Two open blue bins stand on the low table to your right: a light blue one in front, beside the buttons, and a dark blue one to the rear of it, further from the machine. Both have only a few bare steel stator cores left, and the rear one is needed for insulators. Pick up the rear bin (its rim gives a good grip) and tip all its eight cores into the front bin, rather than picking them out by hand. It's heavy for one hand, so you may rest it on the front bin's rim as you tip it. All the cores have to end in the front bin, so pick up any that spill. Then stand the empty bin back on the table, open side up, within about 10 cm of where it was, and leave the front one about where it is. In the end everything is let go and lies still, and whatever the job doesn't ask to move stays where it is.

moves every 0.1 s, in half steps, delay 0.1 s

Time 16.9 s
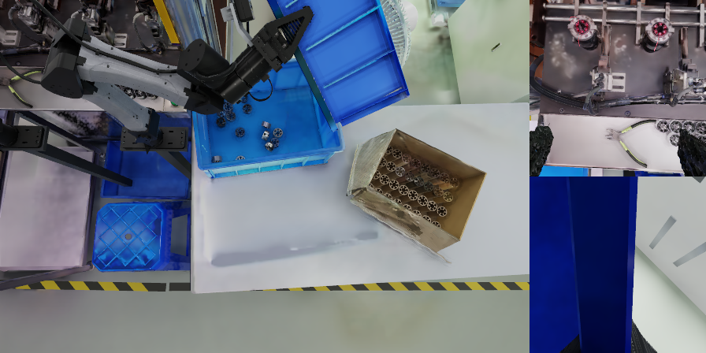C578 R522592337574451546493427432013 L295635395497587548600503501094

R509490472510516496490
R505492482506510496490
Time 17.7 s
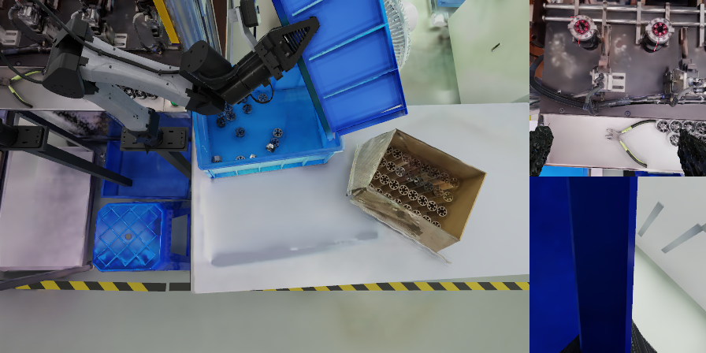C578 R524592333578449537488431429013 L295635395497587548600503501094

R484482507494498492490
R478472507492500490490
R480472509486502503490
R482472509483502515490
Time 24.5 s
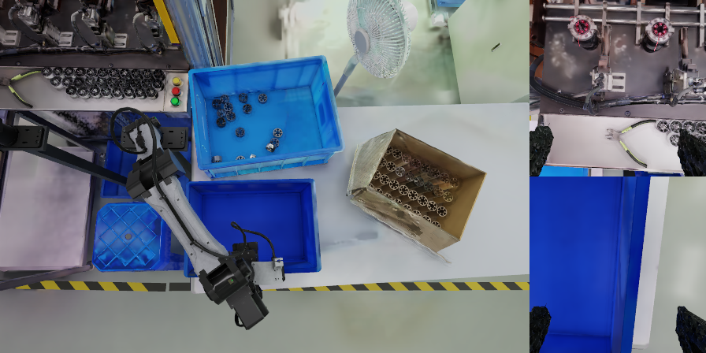C578 R498695226526596505510503401093 L295635395497587548600503501094

R471490563529500511500
R472492553523500511500
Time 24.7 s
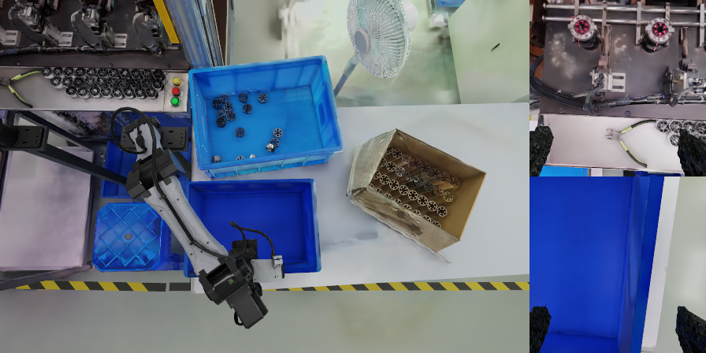C578 R498695228526596509511506401093 L295635395497587548600503501094

R474496545519500511500
R478502535517500511500
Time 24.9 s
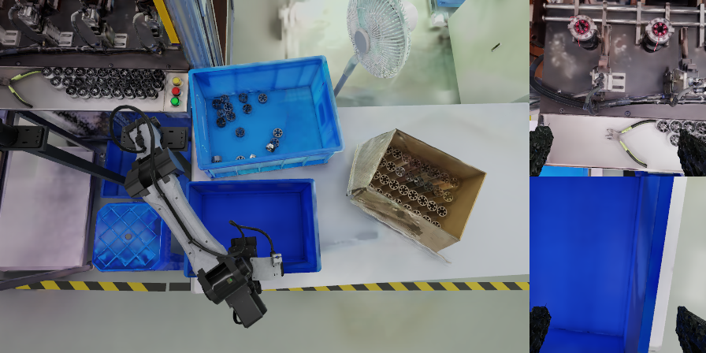C578 R497693230526596511511509401093 L295635395497587548600503501094

R479508529515500511500
R485510521510500510500
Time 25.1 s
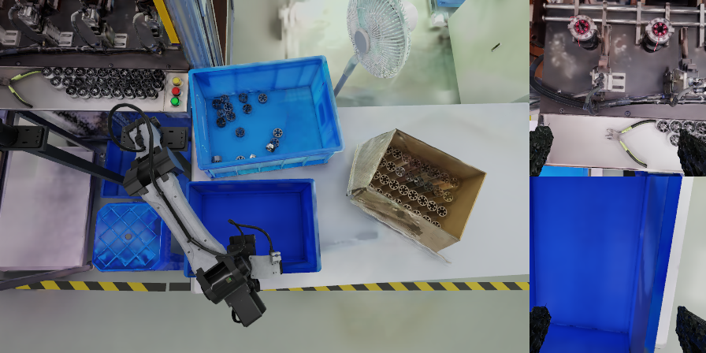C578 R496693232524596514511512401093 L295635395497587548600503501094

R491510512506500506500
R496510506
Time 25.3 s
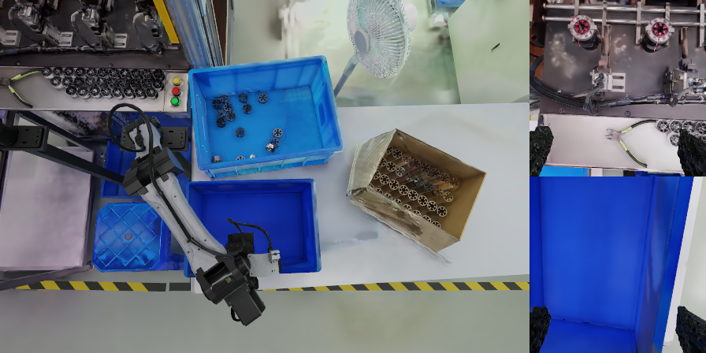C578 R495693233523596516510514402093 L295635395497587548600503501094

R498510502
R498510500
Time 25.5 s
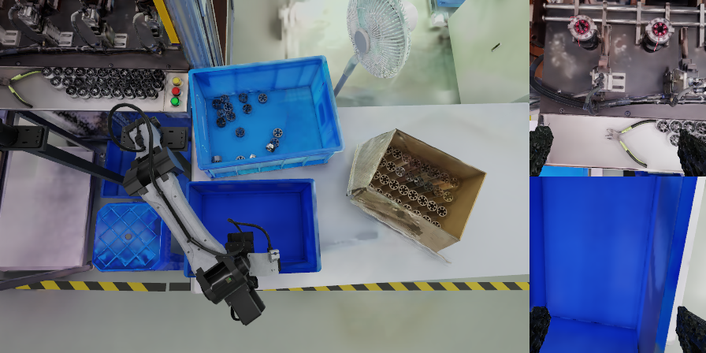C578 R495693234523596516510514402093 L295635395497587548600503501094

R498510500
R498510500
R498510500
R498510500
R498510500
R498510500
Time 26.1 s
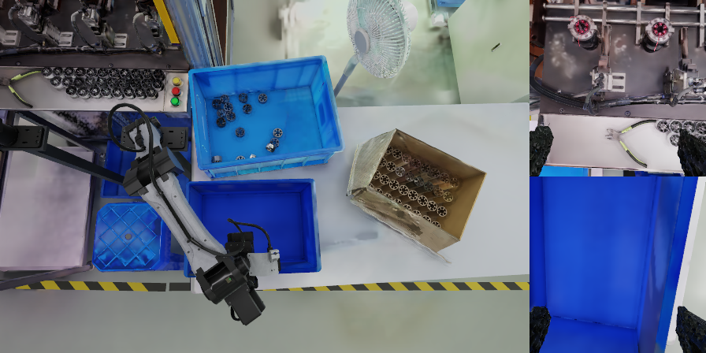C578 R495693234523596517510515402093 L295635395497587548600503501094

R500508498
R500504496
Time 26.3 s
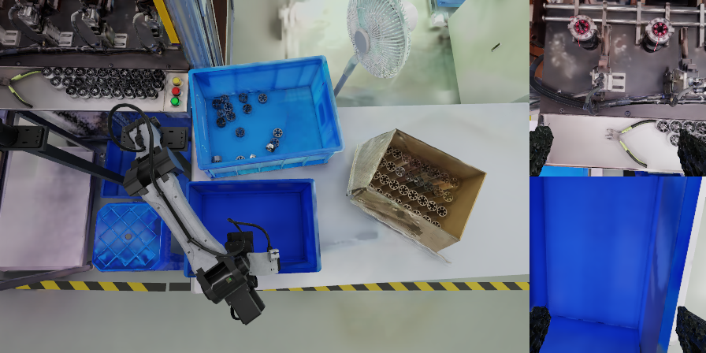C578 R495693234522596517510515402093 L295635395497587548600503501094

R502504496
R502504496
R502504496
R500504496
R500502496
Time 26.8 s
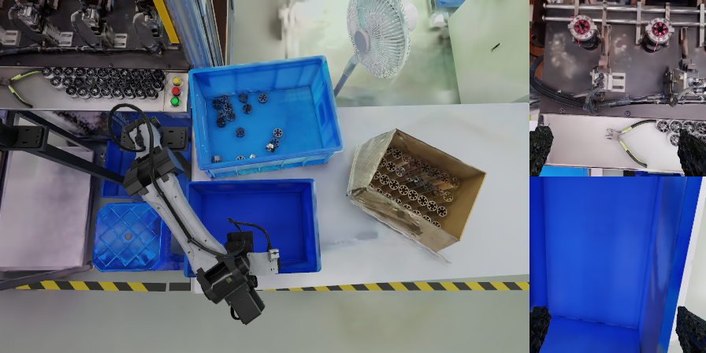C578 R495693234522596517510515402093 L295635395497587548600503501094

hold
hold
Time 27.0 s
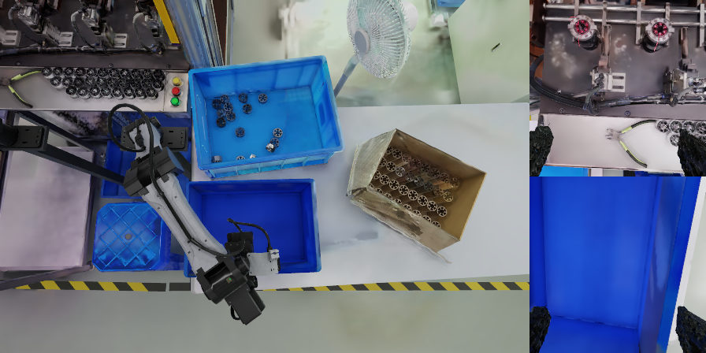C578 R495694234522596517510515402093 L295635395497587548600503501094

done
